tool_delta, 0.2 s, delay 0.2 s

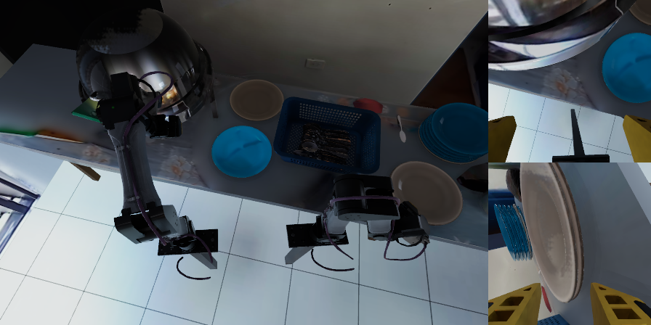R 551 880 271, 69 52 51, -43 86 -29, 40. L -269 624 449, 0 89 45, 100 -2 4, 93. Camera 934, -1 88 47, 100 2 0

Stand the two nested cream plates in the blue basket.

R500512519502500501500 L500500500
